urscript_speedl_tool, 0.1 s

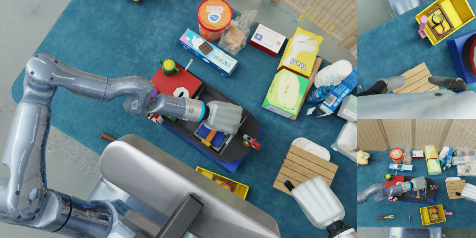R 311 844 -65, -14 99 -10, -56 0 83, 38, tips -16 99 120, -28 133 136, -31 81 85, -49 78 81, -63 79 64. L 122 937 143, -9 98 -19, 96 4 -27, 11, tips 12 102 109, 35 118 132, 29 80 71, 47 78 67, 63 84 55. Camera 1083, 0 99 17, 100 0 0

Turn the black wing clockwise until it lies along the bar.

speedl(in_tool([0.000, 0.000, 0.000, 0.00, 0.00, 0.00]), a=5) # right
rq_move(144) # right
set_thumb([0.000, 0.000, 0.000]) # right
set_index([0.000, 0.000, 0.000]) # right
set_middle([0.000, 0.000, 0.000]) # right
set_ring([0.000, 0.000, 0.000]) # right
set_little([0.000, 0.000, 0.000]) # right
speedl(in_tool([0.000, 0.000, 0.000, -0.08, 0.00, -0.43]), a=5) # left
rq_move(255) # left
set_thumb([0.000, 0.000, 0.000]) # left
set_index([0.000, 0.000, 0.000]) # left
set_middle([0.000, 0.000, 0.000]) # left
set_ring([0.000, 0.000, 0.000]) # left
set_little([0.000, 0.000, 0.000]) # left
